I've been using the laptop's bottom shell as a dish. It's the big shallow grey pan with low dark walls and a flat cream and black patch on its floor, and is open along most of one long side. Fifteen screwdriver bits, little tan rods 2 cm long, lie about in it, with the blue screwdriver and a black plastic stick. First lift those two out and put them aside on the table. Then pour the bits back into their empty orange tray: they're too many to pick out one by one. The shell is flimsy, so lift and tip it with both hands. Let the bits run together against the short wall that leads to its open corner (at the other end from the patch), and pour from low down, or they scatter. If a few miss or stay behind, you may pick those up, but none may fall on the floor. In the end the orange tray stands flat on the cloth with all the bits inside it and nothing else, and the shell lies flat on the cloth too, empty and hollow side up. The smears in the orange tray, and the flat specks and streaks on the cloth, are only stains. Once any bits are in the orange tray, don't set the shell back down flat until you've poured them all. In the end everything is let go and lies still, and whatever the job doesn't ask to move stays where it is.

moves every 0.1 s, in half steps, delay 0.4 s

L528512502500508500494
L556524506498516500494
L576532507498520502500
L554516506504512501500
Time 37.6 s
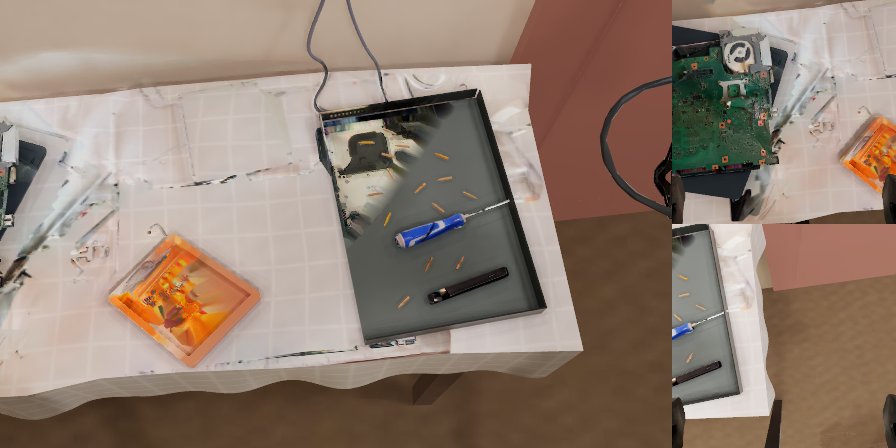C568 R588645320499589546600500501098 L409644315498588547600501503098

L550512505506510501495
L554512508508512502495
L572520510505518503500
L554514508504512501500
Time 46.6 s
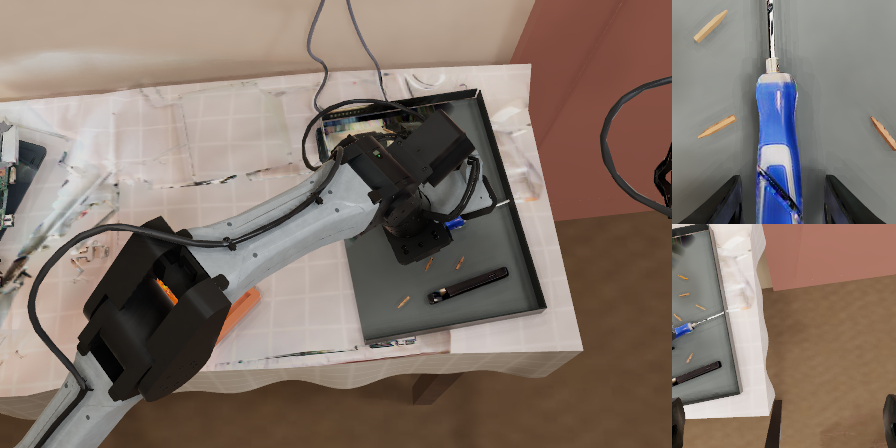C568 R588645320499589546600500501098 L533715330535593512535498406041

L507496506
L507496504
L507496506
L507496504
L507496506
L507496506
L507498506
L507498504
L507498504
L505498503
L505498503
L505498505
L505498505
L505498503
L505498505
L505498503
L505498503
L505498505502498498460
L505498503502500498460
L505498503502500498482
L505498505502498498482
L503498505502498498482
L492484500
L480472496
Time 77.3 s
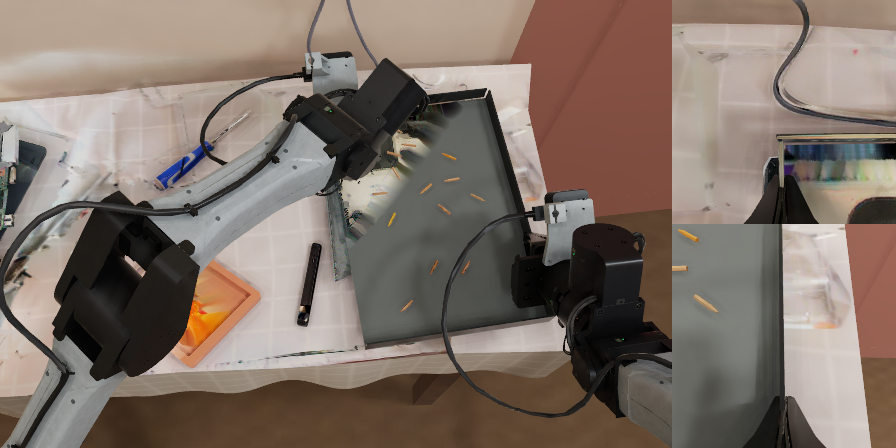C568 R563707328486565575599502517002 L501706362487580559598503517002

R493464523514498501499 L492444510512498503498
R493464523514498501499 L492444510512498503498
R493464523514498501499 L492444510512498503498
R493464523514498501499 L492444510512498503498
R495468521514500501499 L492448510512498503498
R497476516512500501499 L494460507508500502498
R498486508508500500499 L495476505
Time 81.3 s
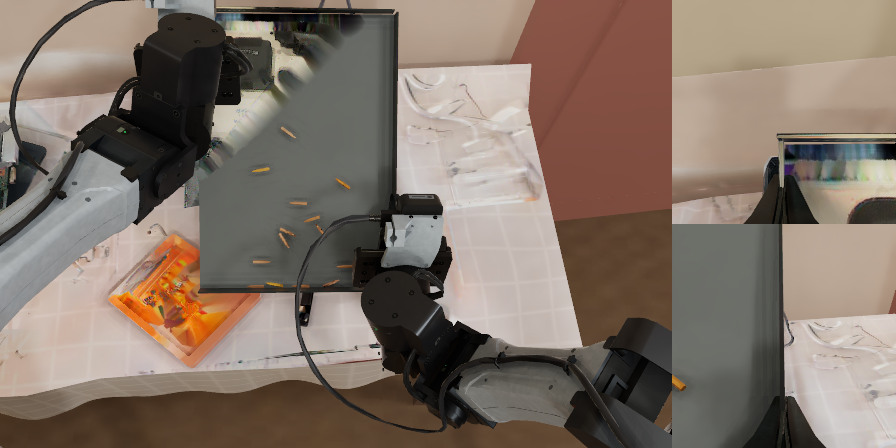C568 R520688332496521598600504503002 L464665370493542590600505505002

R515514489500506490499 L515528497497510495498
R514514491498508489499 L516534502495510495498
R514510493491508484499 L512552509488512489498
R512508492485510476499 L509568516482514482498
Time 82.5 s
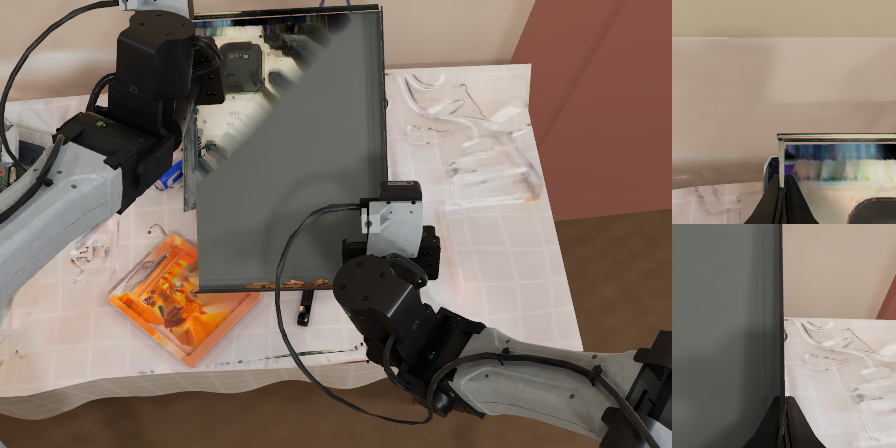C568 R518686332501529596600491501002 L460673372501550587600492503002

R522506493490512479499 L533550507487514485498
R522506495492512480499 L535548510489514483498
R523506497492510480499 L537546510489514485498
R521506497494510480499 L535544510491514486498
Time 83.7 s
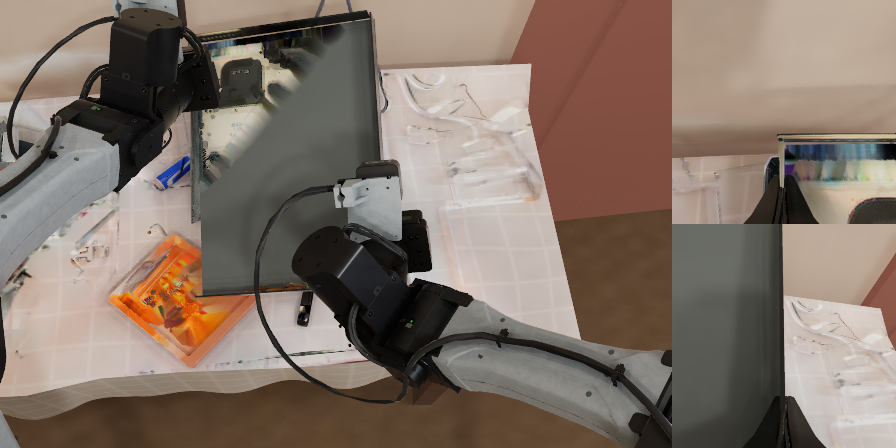C568 R516684332510542590597476501002 L460686375512561578598478503002

R517514498500508490499 L529526507497512493498
R517514498500508490499 L529526507497512493498
R516514500500508490499 L527524506497512493498
R513510499500506492499 L520516502497508495498
R510506500502506492499 L515508499498506498498
R508502500501504494499 L511502498498506498498
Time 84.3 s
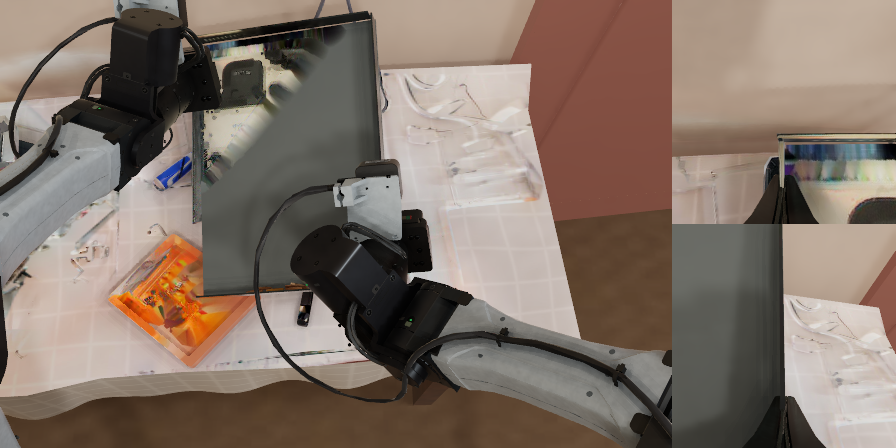C568 R517684332511543590597475500002 L461687375513562578597477502002

R508502500501504494499 L511502498
R508502500501504494499 L511500498
R508502500501504494499 L511500498
R508502500501504494499 L511500498
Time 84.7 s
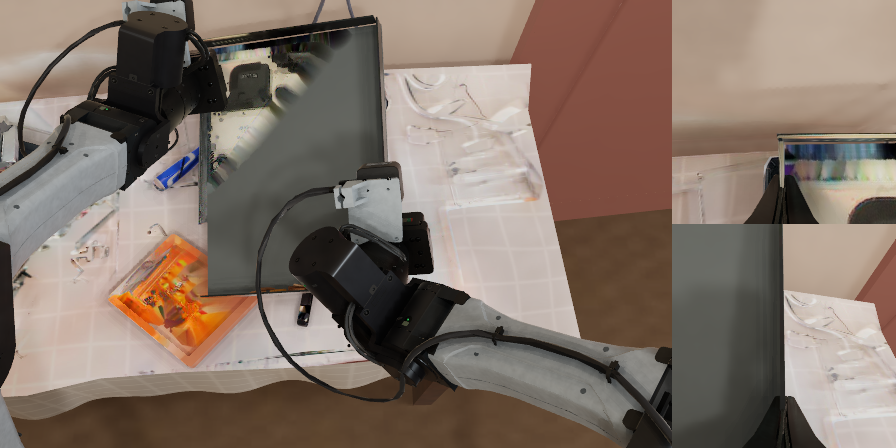C568 R518685332513543589597474499002 L462690376516562577597475500002

R508502500501504494499 L509502498
R508502500501504494499 L509502498
R506502499501504494499 L507502495
R506504499501502494499 L507502495
R506504499 L505502495
R506504501 L505504495
R506504501 L505504495
R506504501 L505504495
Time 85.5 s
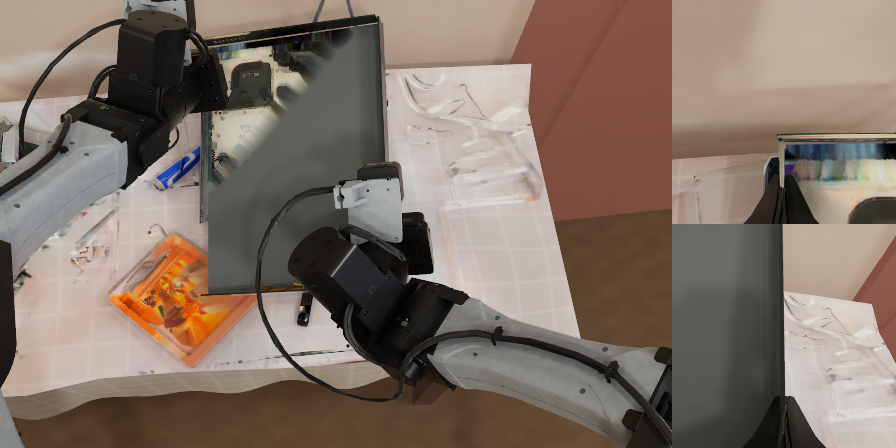C568 R518685332513542590596474498002 L463690376517561577597475499002

R506504501 L505504495
R506504501 L505504495
R506504499 L505504495
R506504499 L505504495
R506504499 L503504495
R502498498500502492499 L503508497497502495498
R500492498499502487499 L501510496498504491498
R497488497498502483499 L499516496497504487498
R495486497497502479499 L497520493495504485498
R495490495497502479499 L500526490496502483498
R497492493497502479499 L501530488494502482498
R502496492496502483499 L503528486495502487498
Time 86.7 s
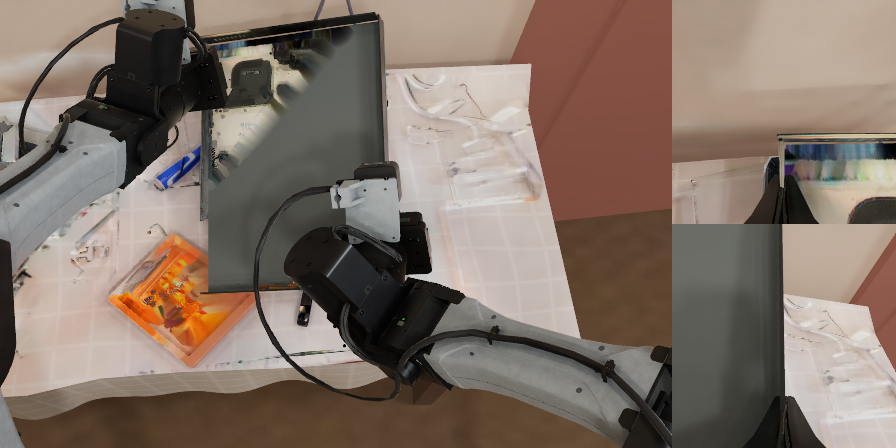C568 R517684332515541590596472497002 L463689377518560578596473498002

R503496495495502485499 L505524487494502488498
R503498495497502487499 L505522487494502490498
R503500495497500487499 L505520487495502493498
R503504495496500489499 L505520487495502493498
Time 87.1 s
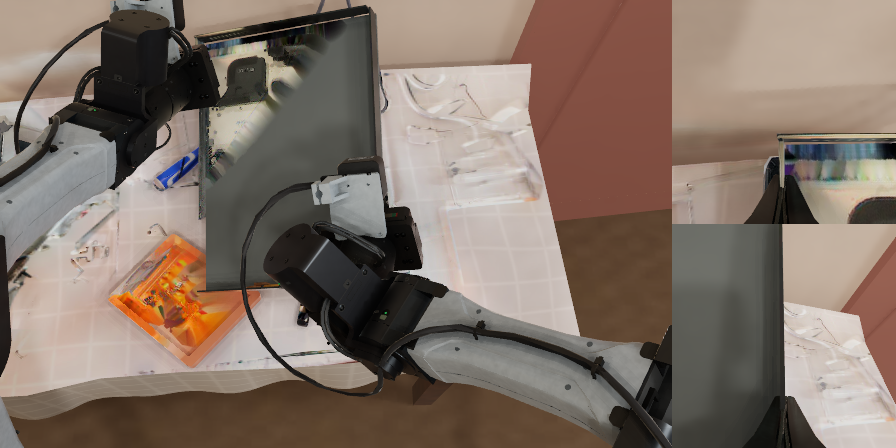C568 R515681332519540590594465496002 L462690378523559578594467497002

R503504495496500489499 L503520486495500493498
R503502495496500489499 L503520486495502493498
R503502497496500489499 L503518486495502493498
R503502497496500489499 L503518486495502493498
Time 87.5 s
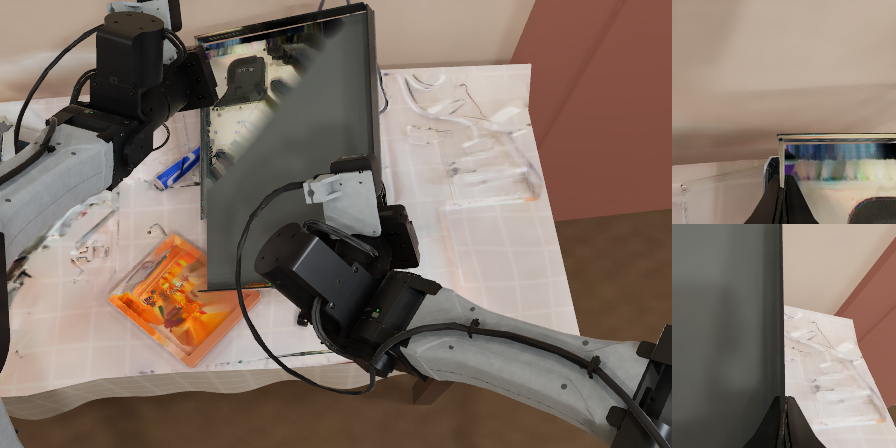C568 R515680332520539590592462495002 L462690378525558578593464496002

R501500496496500489499 L503518486495502493498
R503500497496500489499 L503518486495502493498
R503500495496500489499 L503516486495502493498
R503502495496500489499 L503516486495502493498
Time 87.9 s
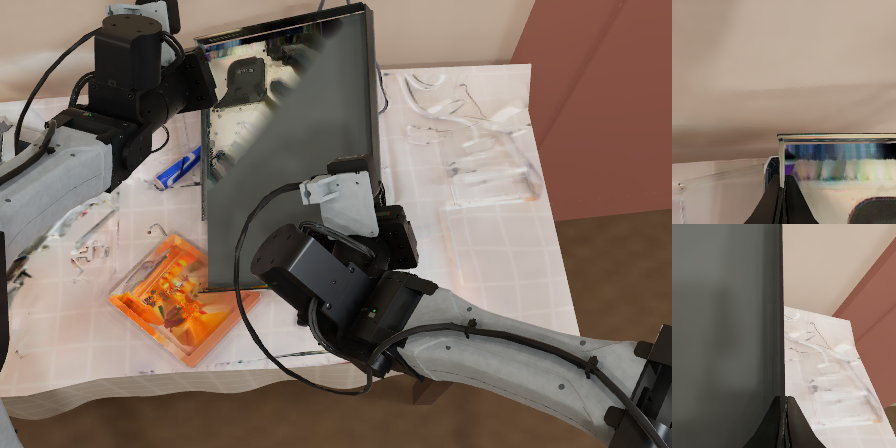C568 R514679332521538590592461495002 L461691378527557578592462496002

R503502495496500489499 L503516486495502493498
R503502497496500489499 L503516486495502493498
R503502495496500489499 L503516486495502493498
R501502494496500489499 L503516486495502493498
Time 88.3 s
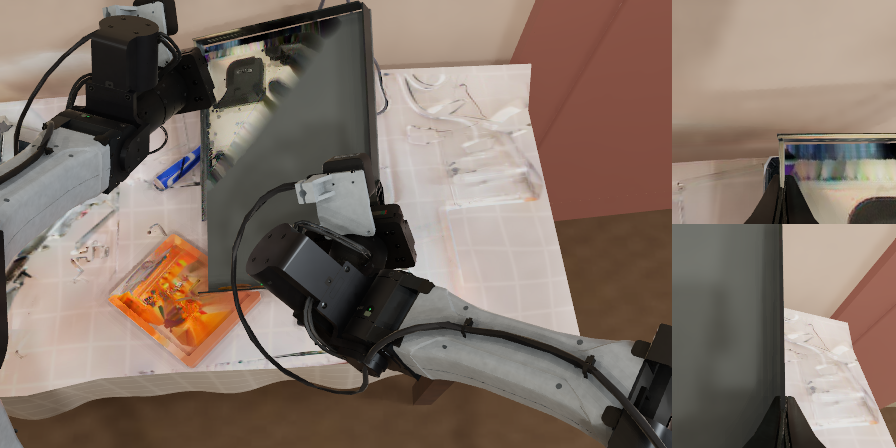C568 R514679332522538590591459495002 L461691378528557577592460496002

R503502495496500489499 L503516486495502493498
R501502494496500489499 L503516486495502493498
R501502494496500489499 L503516486495502493498
R501502494496500489499 L503516486495502493498
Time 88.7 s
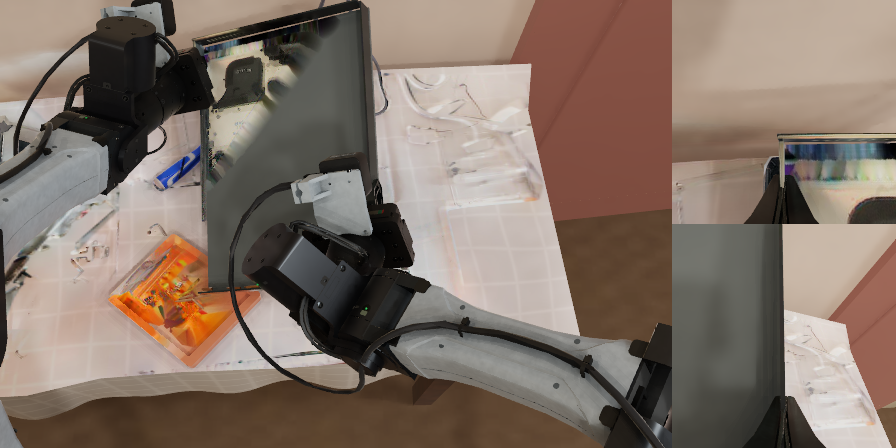C568 R513678331523537590590458495002 L461691378529556578591459496002

R501502494496500489499 L503516486495502493498
R501500494496500489499 L505516487495502493498
R501500494496500489499 L503516486495502493498
R501498494497500487499 L503516486496502491498
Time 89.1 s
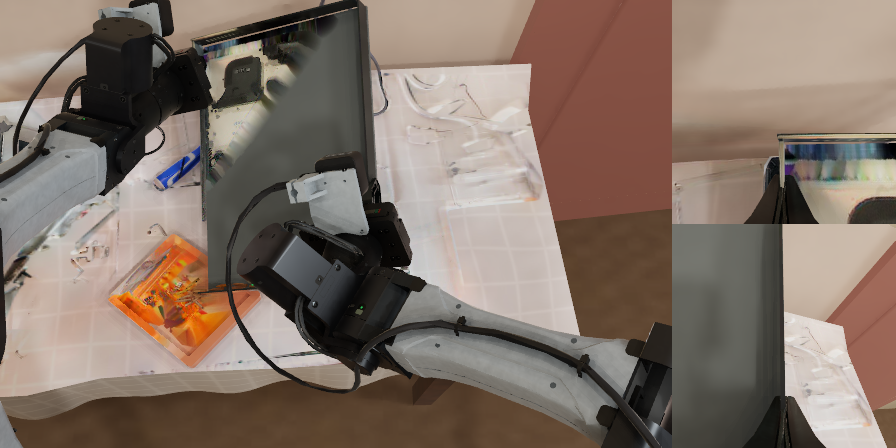C568 R513677331523537590590456495002 L461691378530556578590457496002

R499498494497502487499 L503516484496502491498
R499498494497502487499 L503516486496502491498
R501498494497502487499 L505514487496502491498
R504498493499502487499 L507512485496502491498
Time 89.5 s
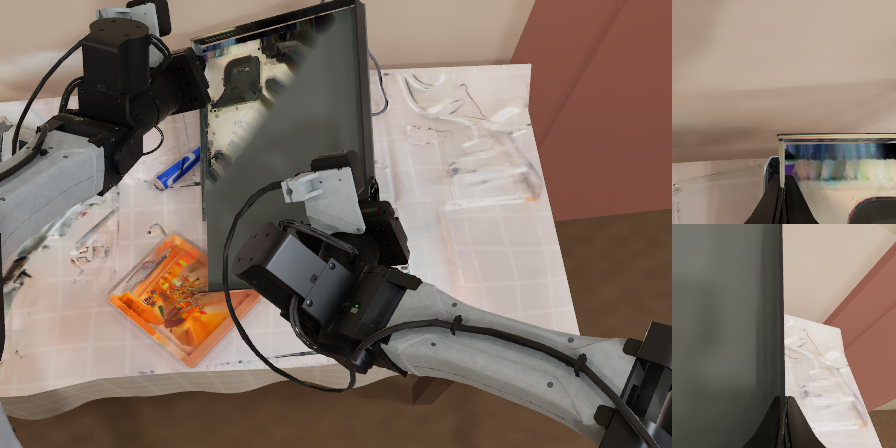C568 R512676331524536590589454495002 L461691378531555578589456496002

R504498493499502487499 L507514485496502491498
R503502495498500489499 L505514485495502493498
R503504495496500491499 L505514485495502495498
R505506495496500491499 L505514485495500495498
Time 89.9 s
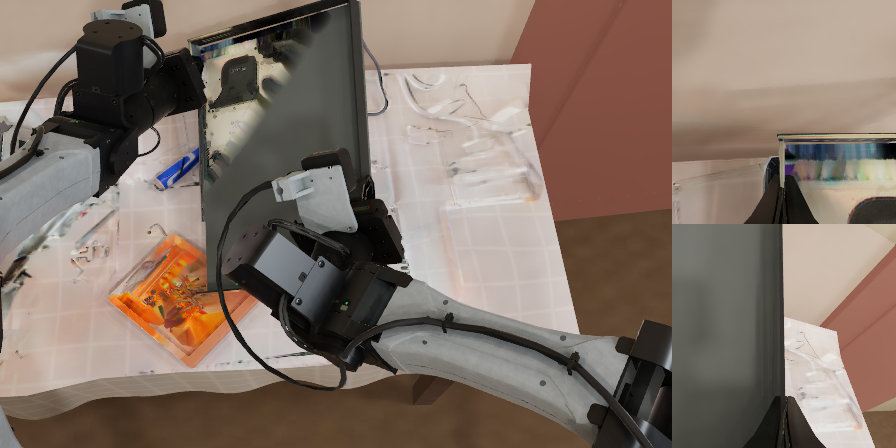C568 R511675331526535590587452494002 L460691378533554578588453495002

R505506495498500491499 L505514485495500495498
R505506495497500493499 L505514485
R505506495497500493499 L505514487
R505506495497500493499 L505514487
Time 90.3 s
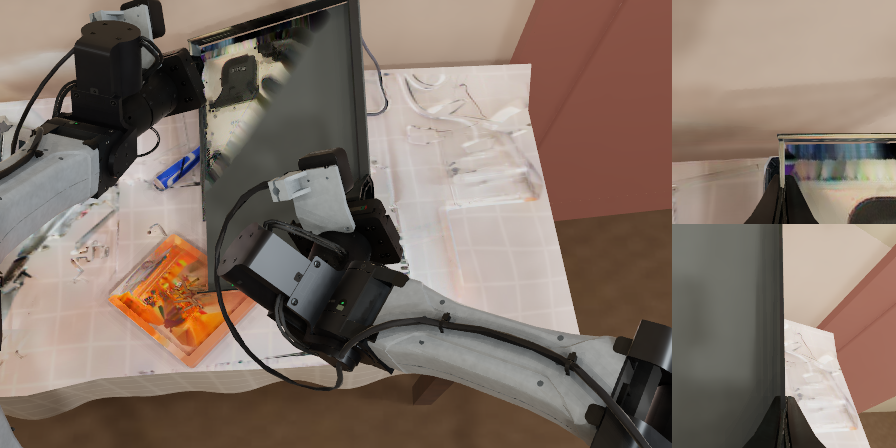C568 R511674331526535590587450494002 L460691378534553578587452495002

R505506497497500493499 L505510487
R505506497497502493499 L505510489
R505506497497502493499 L505508489
R505506497497502495499 L507508489
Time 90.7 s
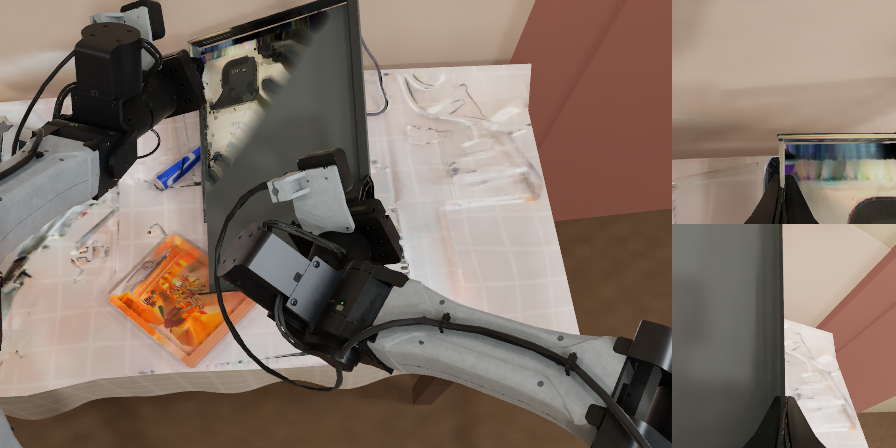C568 R511674331526535590586450494002 L460692377534553577587451496002

R505506497 L507508489
R507506497 L507508489
R507506497 L507508489
R507506497 L504506491
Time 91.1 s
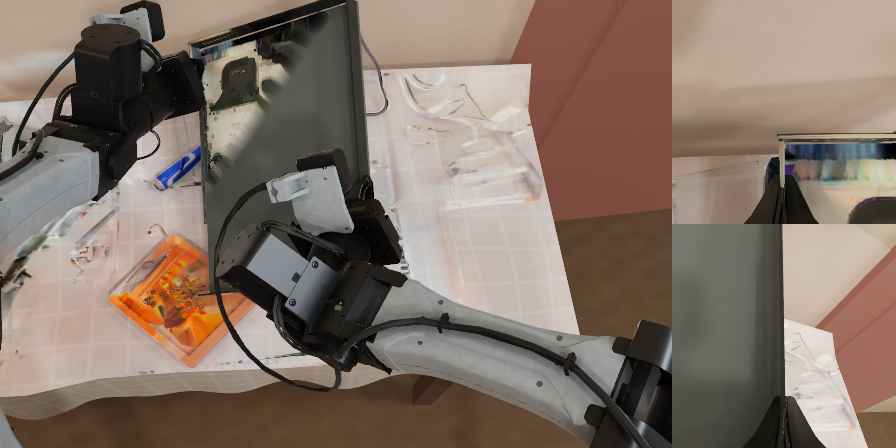C568 R511674331527535590586449494002 L460692377534553577587450496002

R506506499 L504506491
R506506499 L504504493
R506506499 L506504493
R506506499 L506502493
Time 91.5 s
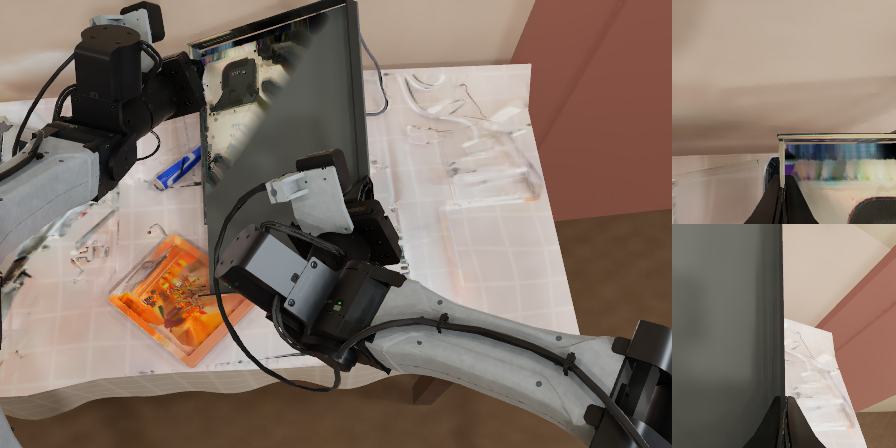C568 R511674330527535590586449495002 L460693377534553577587450496002

R506506499 L506502493
R506506499 L506502493
R506506499 L506502493
R506504499 L506502493
R506504501 L505500495
R504504501 L503500495
R503502503 L503498497
R503502503 L503498497
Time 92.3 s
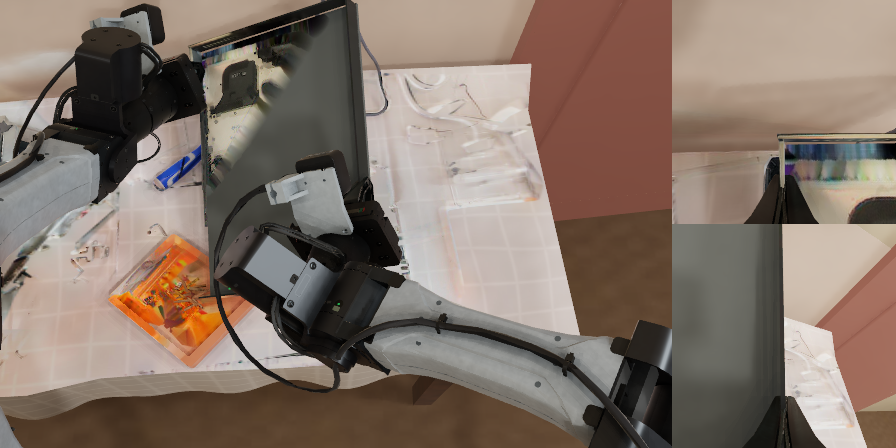C568 R511675330527535590586449495002 L460693377535554577586450496002

R503502503 L503496497
R503502503 L503496497
R512492503500500502499 L507478497501502506498
R516482503501498506499 L509460498500500510498
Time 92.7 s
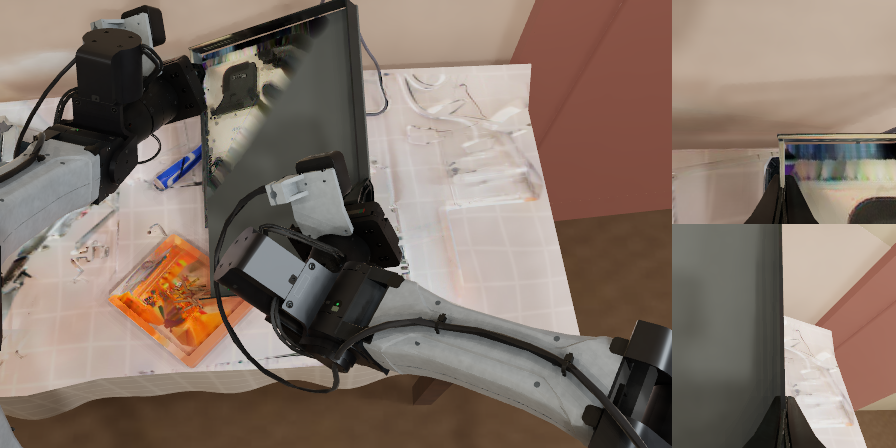C568 R511675330527536589585448495002 L460694376535554577586450496002

R526486504498498516499 L515450497498500518498
R538492502499496524499 L523438497498500526498
R551506503497494532499 L530444492498498534498
R556522504496492536499 L533454489498496538498
R560536505495488534499 L535474483494492536498
R564542508493486531499 L537484482495490534498
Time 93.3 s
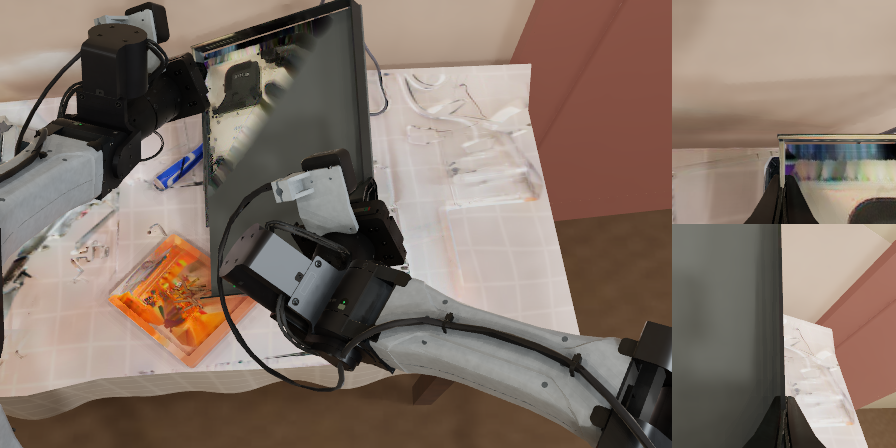C568 R513674330526537589587451495002 L462692376533556576588453497002

R551534509495486523499 L530492486494492525498
R555536510493484521499 L536502487495490521498
R559538511492484519498 L543512489494490519498
R562538508492484517498 L548514488494490519498
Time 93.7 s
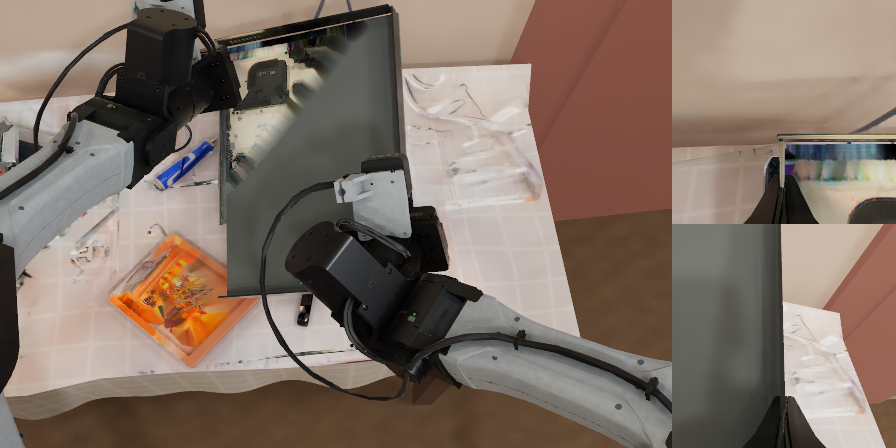C568 R523678330519542589594465496002 L469688375522562575594467499002

R564538506494484517498 L552512489494490519498
R564538506494482519498 L550508487496490520498
R556534504496482518498 L546504488496492520498
R557536502496482520498 L548508486496490520498
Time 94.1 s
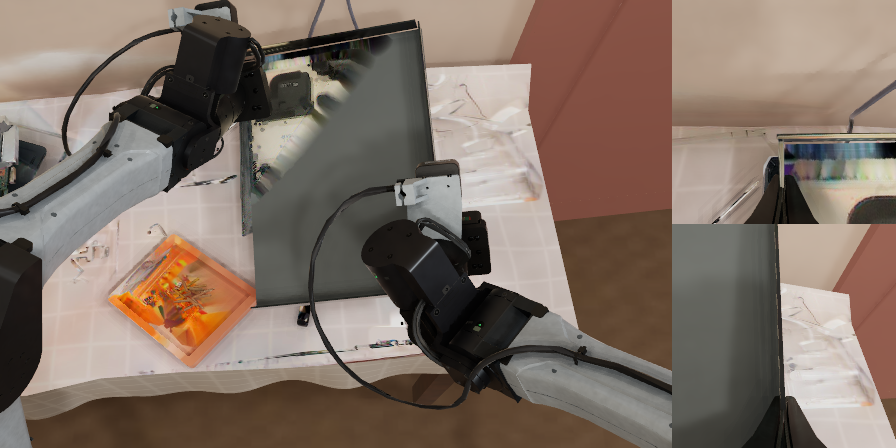C568 R534684331511547587597474502003 L476690372512567573597476505002

R555536502496482520498 L546506488496492520498
R551534499496484518498 L544506487496492520498
R529520498499486514498 L527498490498494516498
R521516497499486514498 L520494492499496514498
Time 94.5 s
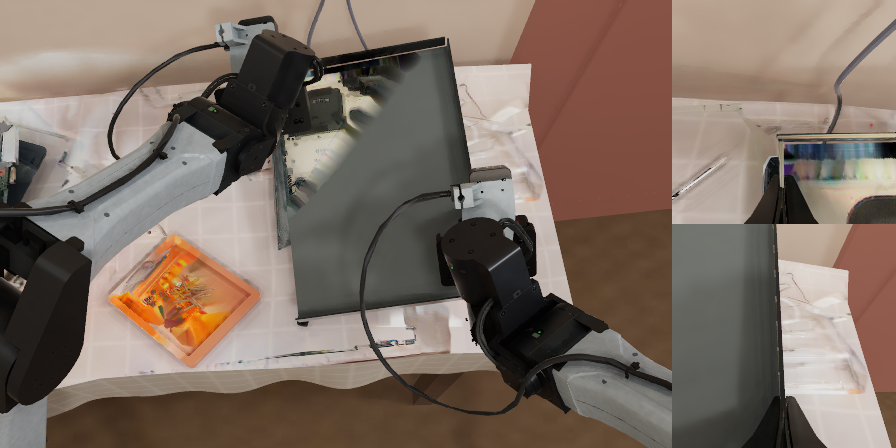C568 R545691331504552585598481507003 L485695369504571571598484511002

R519512498501488515498 L518490494501496515498
R521512497501490513498 L523490497501498513498
R518510494501490513498 L521492497501498513498
R513508495502490511498 L517490498501500513498
